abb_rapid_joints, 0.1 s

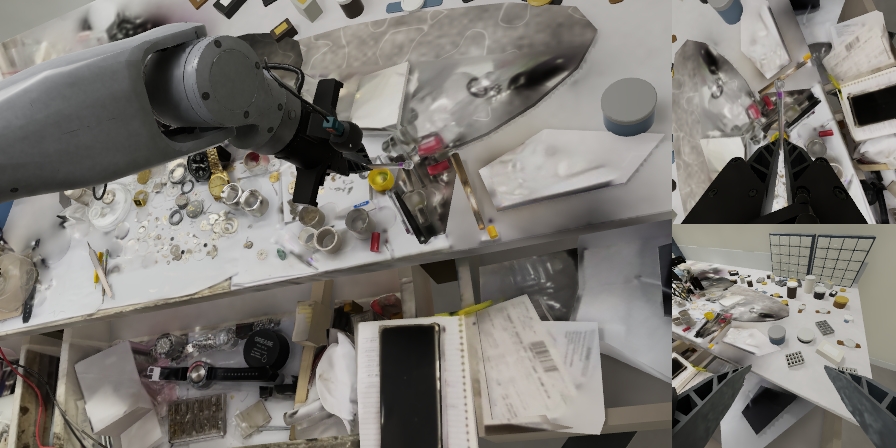R joints -14 23 -21 -111 69 1 18, 343 -408 164, 74 29 -61, 37 -93 0, 82. L joints -10 -76 41 -77 -49 16 -37, 466 -11 96, 10 -27 -96, -92 35 -19, 4. Camera 90 -226 706, 42 35 -84, -5 -91 -41
T_ROB_R: MoveAbsJ [-14.5,22.9,-21.2,-111.1,69.3,1.2,18.0], vmax, fine, tool0;
T_ROB_R: g_MoveTo 82.2;
T_ROB_L: MoveAbsJ [-9.9,-76.4,41.5,-77.4,-49.3,15.7,-36.9], vmax, fine, tool0;
T_ROB_L: g_MoveTo 3.6;

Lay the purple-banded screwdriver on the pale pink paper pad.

T_ROB_L: MoveAbsJ [-9.0,-83.0,41.9,-73.1,-43.1,7.7,-37.8], vmax, fine, tool0;
T_ROB_L: g_MoveTo 0.0;
